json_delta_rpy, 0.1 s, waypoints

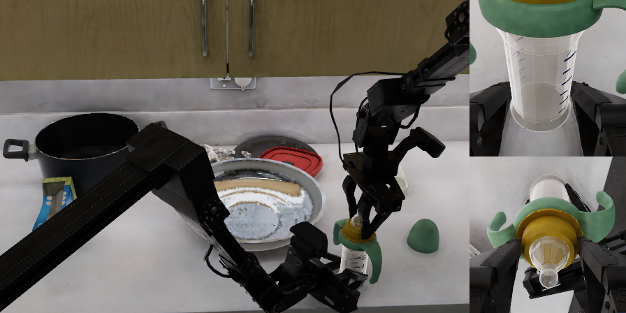R 419 -216 126, 0 -1 -100, -99 -17 0, 43. L 417 -212 23, 55 -80 -24, -82 -57 0, 46. Camera -293 24 670, 87 -3 -49, -3 -100 0

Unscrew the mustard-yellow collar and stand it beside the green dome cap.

{"right": {"position": {"x": 0.5, "y": 1.1, "z": 0.3}, "rotation": {"roll": 0.2, "pitch": 0.6, "yaw": 43.3}, "grip": 0.00}, "left": {"position": {"x": 2.2, "y": 2.1, "z": 0.0}, "rotation": {"roll": 0.2, "pitch": 0.0, "yaw": 0.1}, "grip": 0.00}}
